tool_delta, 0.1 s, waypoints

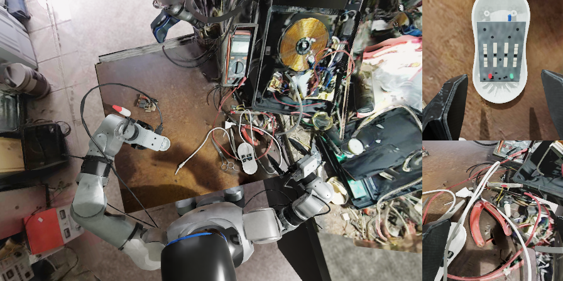R 229 599 23, -57 27 77, 81 4 59, 82. L -216 644 60, 15 99 -8, -37 -2 -93, 54. Camera 705, 1 100 8, 100 -1 0

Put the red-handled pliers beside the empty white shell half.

R500500500500500500500 L501498497501501500501
